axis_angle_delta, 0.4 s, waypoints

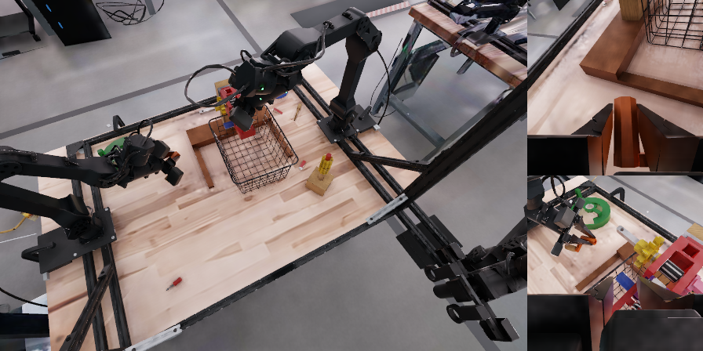R 33 -59 272, 51 48 -71, 71 -71 2, 20. L 115 150 72, 45 -66 -60, -89 -39 -23, 20. Camera -445 102 774, 44 -23 -87, -46 -89 1

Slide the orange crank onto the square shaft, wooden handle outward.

right position: 0.0 0.0 0.0; rotation: -0.16 -0.82 -0.55 0.1; gripper: 1.9
left position: 0.6 -3.9 5.6; rotation: 0.05 -0.91 -0.41 27.1; gripper: 0.0
